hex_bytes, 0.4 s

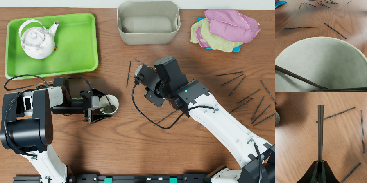R 61 763 280, -41 83 38, 53 -12 84, 3. L -81 840 230, 97 23 7, 7 0 -100, 67. Camera 904, 3 94 33, 100 -3 0

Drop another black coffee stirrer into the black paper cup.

9EE5DF836749A68915FFF800800800800800800484
